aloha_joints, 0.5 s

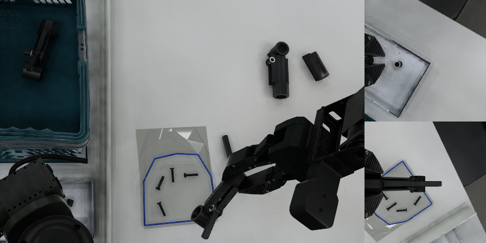R joints -41 -33 52 -80 28 -29 76, 406 -86 112, -12 36 -93, 53 81 24, 30. L joints -22 30 -48 -97 137 -74 75, 367 234 27, 0 0 -100, 86 51 0, 10. Camera 295 193 846, 26 -25 -93, -6 -97 24
[-0.383, 0.531, -0.842, -1.692, 2.384, -1.300, 1.303, 0.10, -0.707, -0.568, 0.903, -1.389, 0.497, -0.504, 1.319, 0.28]

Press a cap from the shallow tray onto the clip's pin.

[-0.312, 0.599, -1.003, -2.001, 2.197, -1.254, 1.172, 0.00, -0.707, -0.568, 0.903, -1.389, 0.497, -0.504, 1.319, 0.00]
